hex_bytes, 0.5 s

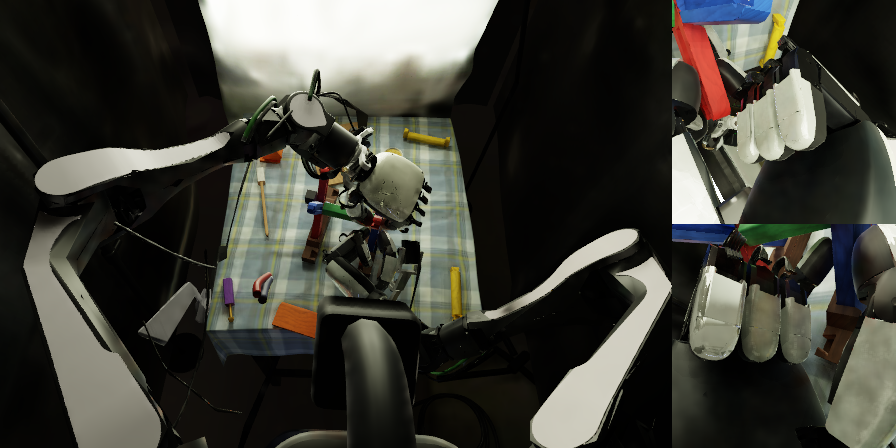R 74 704 387, 28 54 79, 94 0 -33, 14, tips 45 92 66, 46 52 71, 24 75 6, 38 73 -9, 50 73 -26. L 75 650 378, -14 90 -41, 96 2 -27, 11, tips 39 -91 70, 39 -52 71, 23 -73 11, 38 -73 -4, 48 -73 -18. Camera 755, 1 86 50, 100 -1 0

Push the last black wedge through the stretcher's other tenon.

7F87F57F880E8097F49F37FD86781B80679D821800800800800800800800800800800800800800800800FFF800800800800800800800800800800800800800800800
